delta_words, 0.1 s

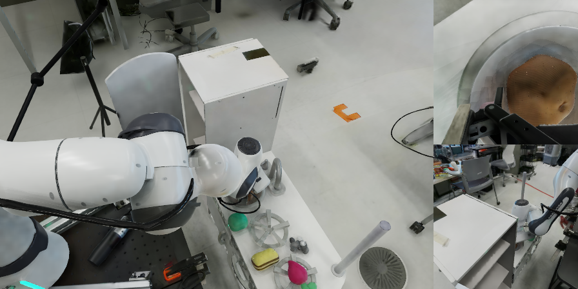R 101 1036 594, 1 99 14, 9 -14 99, 84. Camera 1029, 0 78 62, 100 0 0

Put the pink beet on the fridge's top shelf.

R left 1 up 10 near 1 tipaway 0 close 1
